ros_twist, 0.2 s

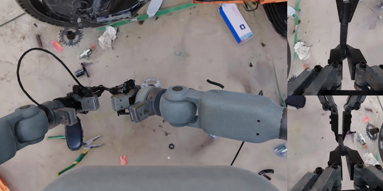R 345 110 133, 30 64 -71, 84 17 52, 9. L 358 144 101, 49 -55 -68, -86 -16 -49, 9. Camera 109 8 1189, 20 0 -98, 0 -100 0

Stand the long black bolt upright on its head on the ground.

right_twist: {linear: {x: 0.000, y: 0.000, z: 0.000}, angular: {x: -0.01, y: 0.00, z: -0.01}}
right_gripper: {position: 0.000}
left_twist: {linear: {x: 0.002, y: 0.001, z: 0.001}, angular: {x: 0.00, y: 0.00, z: 0.00}}
left_gripper: {position: 0.036}
